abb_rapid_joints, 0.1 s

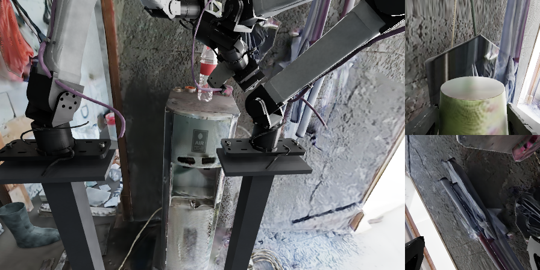R joints 43 51 32 -53 56 -74, 209 -227 167, 69 -50 -52, 72 47 51, 89. L joints -34 116 90 29 22 -6, 471 -163 346, 56 -83 6, -83 -56 9, 56. Camera -415 -1 286, 88 -16 -46, -14 -99 7
T_ROB_R: MoveAbsJ [42.6,51.3,31.7,-52.8,56.4,-74.2], vmax, fine, tool0;
T_ROB_R: g_MoveTo 89.3;
T_ROB_L: MoveAbsJ [-34.0,115.6,89.9,29.3,21.8,-6.5], vmax, fine, tool0;
T_ROB_L: g_MoveTo 55.9;

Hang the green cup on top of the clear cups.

T_ROB_R: g_MoveTo 89.5;
T_ROB_L: MoveAbsJ [-34.8,116.5,88.5,38.5,17.7,-3.6], vmax, fine, tool0;
T_ROB_L: g_MoveTo 51.6;
